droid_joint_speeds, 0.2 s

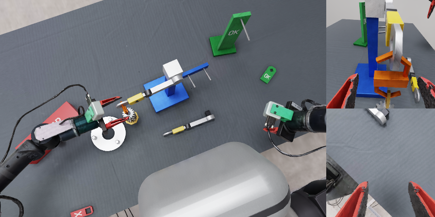R joints 35 75 -14 -15 -65 21, 183 -318 204, 27 26 -93, 69 -72 -1, 40. L joints -19 128 -72 108 -29 -83, 403 91 212, 3 -98 -18, -100 -3 2, 63. Camera 204 34 919, 21 -9 -97, -39 -92 0

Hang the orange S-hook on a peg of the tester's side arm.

[0.00, 0.00, 0.00, 0.00, 0.00, 0.00, 0.60, 0.00, -0.01, 0.01, 0.00, 0.01, 0.00, 0.35]
